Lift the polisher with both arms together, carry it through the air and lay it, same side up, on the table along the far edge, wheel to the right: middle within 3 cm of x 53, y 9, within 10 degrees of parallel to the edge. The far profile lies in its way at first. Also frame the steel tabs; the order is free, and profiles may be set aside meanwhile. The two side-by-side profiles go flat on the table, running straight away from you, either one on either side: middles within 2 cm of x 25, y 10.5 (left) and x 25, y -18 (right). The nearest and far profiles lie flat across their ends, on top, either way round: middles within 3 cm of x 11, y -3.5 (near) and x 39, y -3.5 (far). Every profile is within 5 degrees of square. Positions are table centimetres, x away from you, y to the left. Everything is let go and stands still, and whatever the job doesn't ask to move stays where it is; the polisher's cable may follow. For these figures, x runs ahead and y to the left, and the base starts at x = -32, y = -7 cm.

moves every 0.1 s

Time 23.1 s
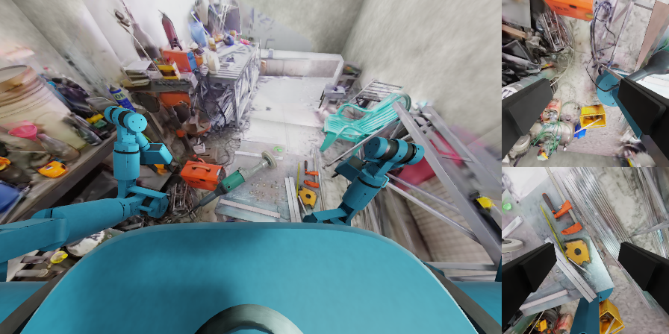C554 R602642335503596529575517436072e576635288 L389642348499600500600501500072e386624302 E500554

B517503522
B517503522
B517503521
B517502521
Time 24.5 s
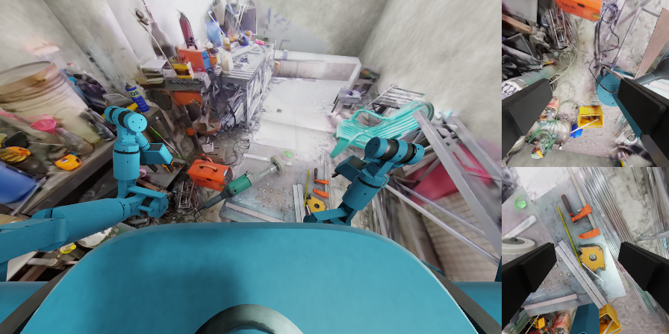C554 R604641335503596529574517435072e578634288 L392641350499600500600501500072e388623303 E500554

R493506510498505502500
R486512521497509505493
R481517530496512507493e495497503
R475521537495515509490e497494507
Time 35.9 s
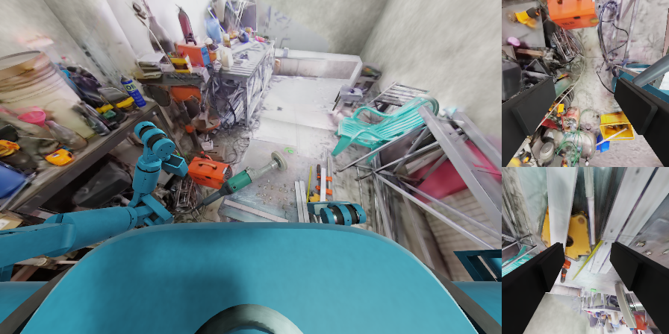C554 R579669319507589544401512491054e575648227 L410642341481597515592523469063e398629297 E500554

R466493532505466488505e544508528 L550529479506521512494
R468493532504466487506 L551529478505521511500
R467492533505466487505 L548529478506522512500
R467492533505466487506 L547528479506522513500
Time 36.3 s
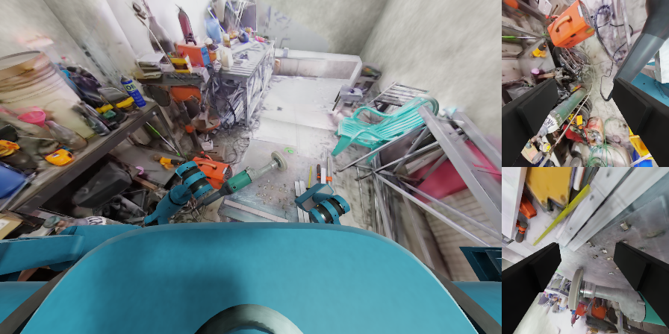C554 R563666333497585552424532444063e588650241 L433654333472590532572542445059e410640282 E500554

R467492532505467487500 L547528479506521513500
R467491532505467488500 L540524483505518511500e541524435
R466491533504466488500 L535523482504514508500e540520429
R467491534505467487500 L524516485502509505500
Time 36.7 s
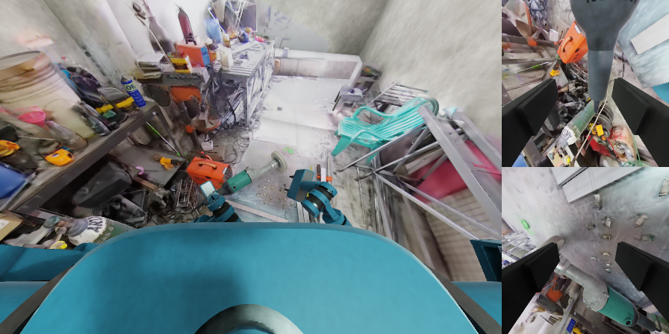C554 R547663346485583554469548418065e595647260 L449664326468582547548557433059e422647261 E500554

R467491534505467487500 L515511490501506504500
R467492533505466487500e504483546 L507504497501503502500e510502480
R467491534505467488500e500480544 L501502497
R472493529504472490500
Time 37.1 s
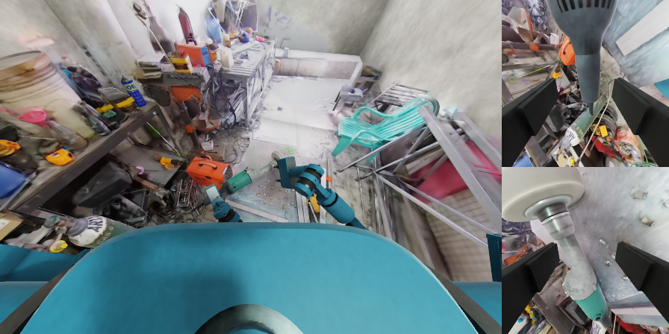C554 R532660359473583549522555420065e598640279 L451666325468581549543559432059e426648254 E500554

R477493525504476491500
R484495517502484493500 Le508499489
R491496511501491496500 Le510499487
R496498505501495498500
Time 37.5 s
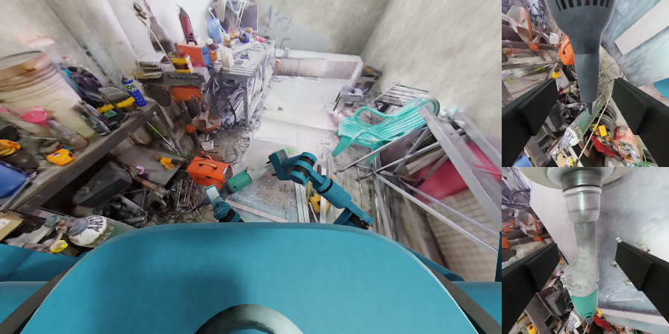C554 R525659366470584546544555429065e598634289 L451666324468581549544559432059e427648251 E500554

hold
hold
hold
hold
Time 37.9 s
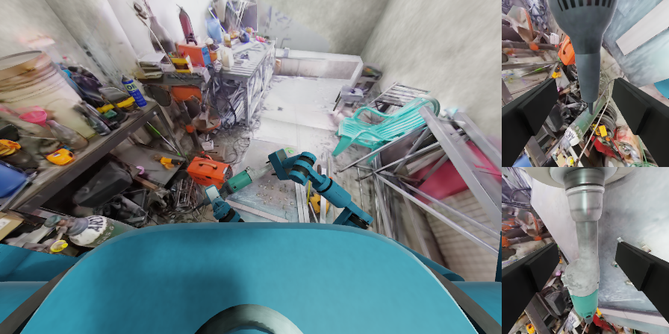C554 R525658366470584546545555429065e598633290 L451666325468581549543559432059e427648251 E500554

hold
hold
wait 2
R499506504 L499505503
R498511507 L499511506
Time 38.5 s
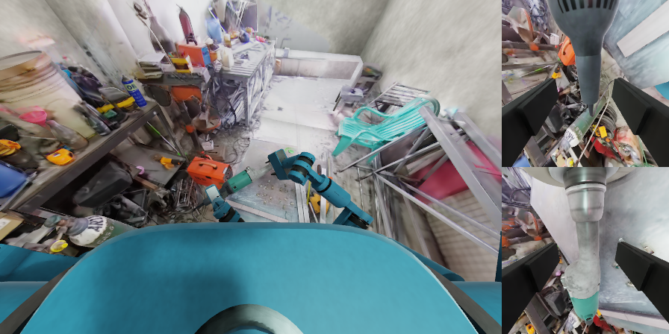C554 R524660367469583546545555429065e598633290 L452667326468581550544559432059e427648251 E500554

R497519510500501500500 L496519510500501500500
R495525514500502500500 L495526513
R495525513 L493525513e491502495
R495522511 L492520512
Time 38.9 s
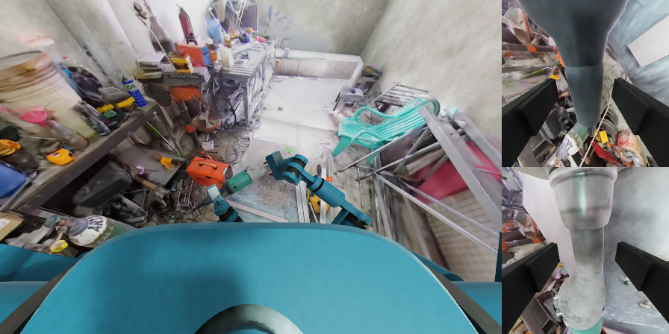C554 R522670373470583546543555429065e596634289 L450677331469581550543559432059e423649250 E500554

R495517508 L493516509
R496512506 L495512507
R498506503500500500460 L497506504500500500460
R500501501500500500460 L499501501500501500460
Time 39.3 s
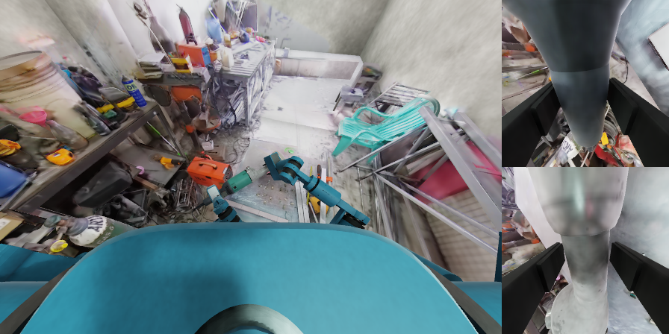C554 R521674375470583546543555429048e595634289 L448682333469581550543559432045e421650249 E500554

R500500500500500500460 L500499500500500500460
R500499500500500500460 L500500500500500500460
R500500500500500500460 L500500500500501500460
R500500500500500500460 L500500500500500501460
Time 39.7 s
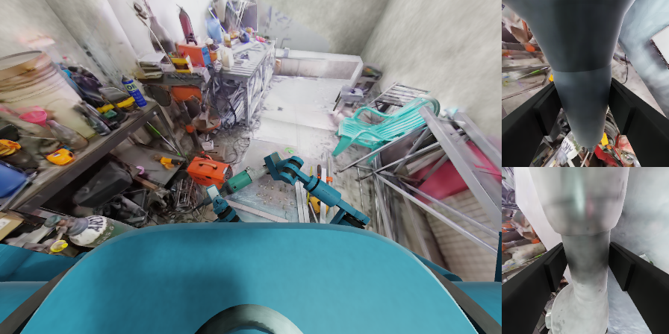C554 R521674375470583546543555429044e595633289 L448682334469581550544559432044e421650250 E500554

R500496500 L500496500
R500492500 L500493500
R500488500 L500487500
R500482501 L500482500
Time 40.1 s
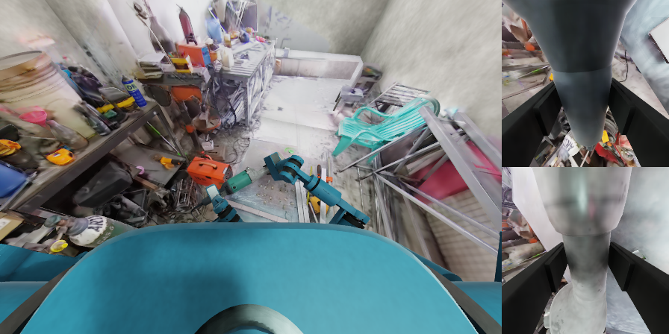C554 R521672373471585545544553428043e595633290 L447679333468581549543558431044e422650250 E500554

R500479501 L501480501
R499480502 L500482501
R499485502 L500486501
R499488502 L500490501
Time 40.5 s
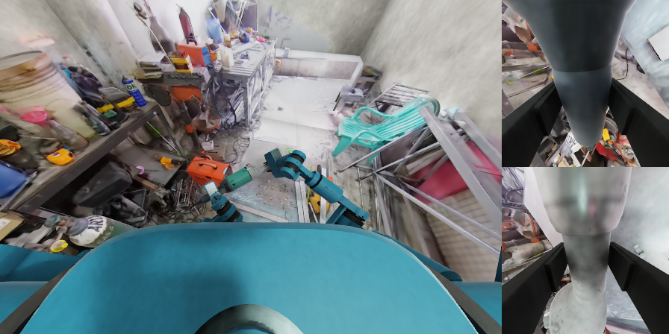C554 R521666374471585545544553428044e594631293 L447672333468581549543558431043e424649253 E500554

R500494501 L500495500
R500497501
R500498501
R500498501
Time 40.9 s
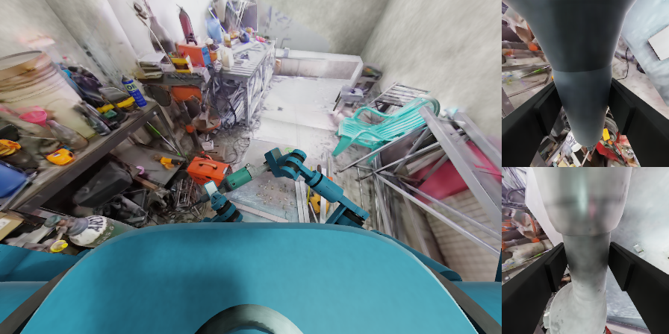C554 R521665374471585545544553428044e594631293 L447671333468581549543558431043e424649253 E500554

R499497501
R500498501
R500498501
R500498501
hold
R503499503500502500490 L502500508500502500490
R507499506500504500490 L503500515500504500490
R514498510500507500490 L504499528500508500490
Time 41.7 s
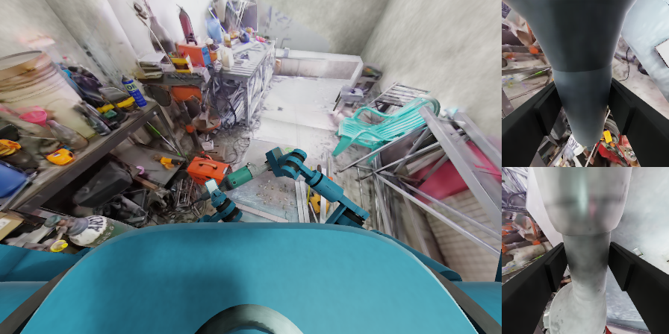C554 R524665375473585546542553426044e594631293 L448672338471581550541558429043e423648257 E500554

R518498513500510500490 L506499539500510500490
R523499517500513500490 L509498552500513500490
R527499519500515501490 L511499560500515500490
R526498519501516501490 L512498562500515501490e481482551
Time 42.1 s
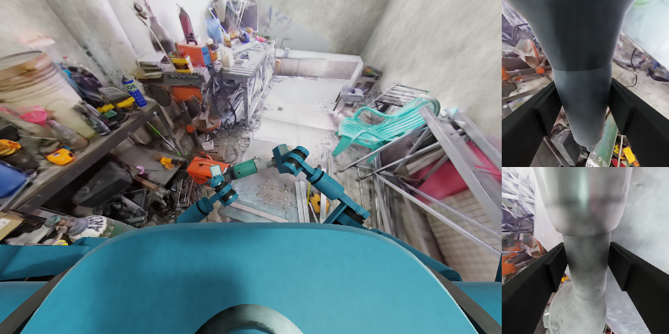C554 R535665383483585550527553420043e595630294 L453673360482582554527557422043e419643272 E500554

R525498519500517500490 L513498564500515501490e480477555
R524498518500517501490 L515497567501516501490
R522498518501516501490 L516498564501516501490
R521499518500516501490 L518497564501515501490
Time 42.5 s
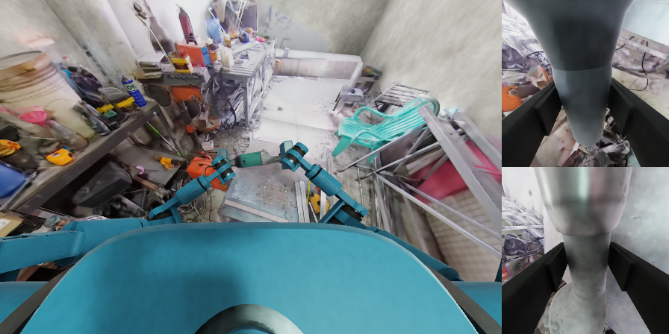C554 R545666390496585553508553415043e593628296 L460674388496582557508557418043e414632293 E500554

R520498518500516501490 L519497566500515501490e495458550
R518497518501516501490 L520497564500516501490e499452550
R518498518501517501490 L520496565501516501490
R514499515500515501490 L521497557501514500490
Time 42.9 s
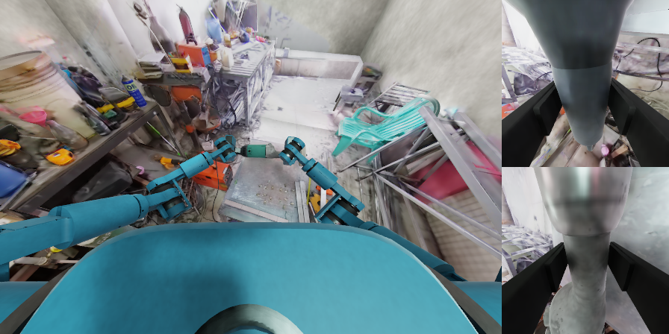C554 R553666397508585552489553416043e589625300 L470675415510582556489557419043e417612311 E500554

R511499513500514501490 L520497551501513501490
R508502510501511500490 L515500537501509501490
R504505508501507500490 L511502524500506501490e547440516
R503509505500504501490e505510510 L507507513e529472510
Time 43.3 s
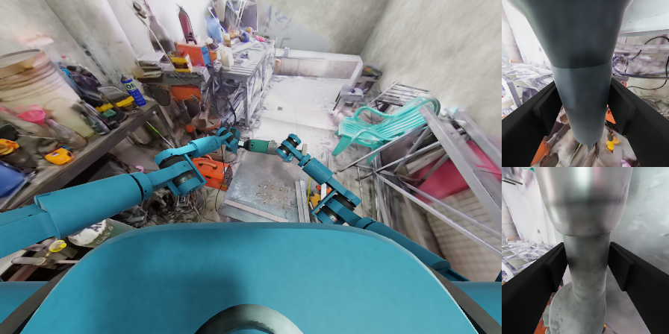C554 R556667401515585551478553418043e586623303 L475675429517582555479558421043e433589321 E500554

R501514504e509516509 L500514504
R502513503 L501514503
R500511501 L501512502
R500506501 L501506502
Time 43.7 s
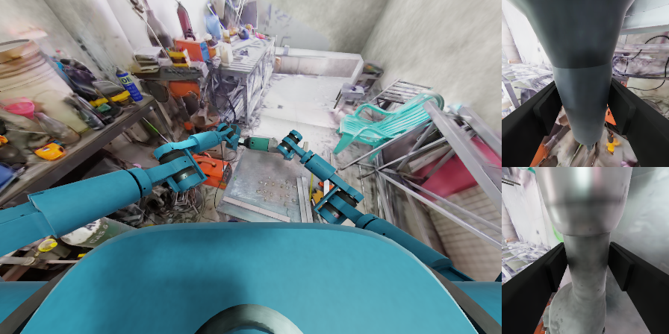C554 R553668401516585550476552418043e583624304 L474676430517582555477557421043e431588323 E500554

hold
hold
hold
hold
